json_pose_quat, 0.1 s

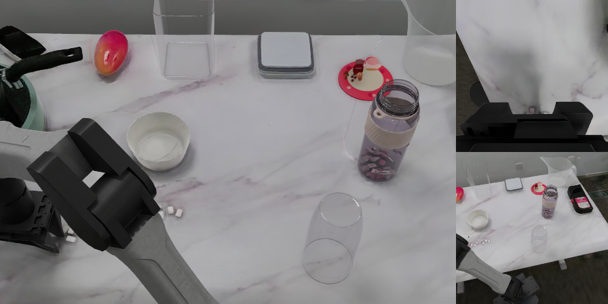R 315 208 16, -1 -1 -100, 91 -41 0, 28. Camera -285 103 941, 59 -19 -79, -31 -95 0
{"arm": {"position": [0.315, 0.208, 0.016], "rotation": [0.003, 0.841, 0.541, -0.009], "gripper": 0.028}}

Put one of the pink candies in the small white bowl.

{"arm": {"position": [0.314, 0.213, 0.008], "rotation": [0.003, 0.845, 0.535, -0.004]}}
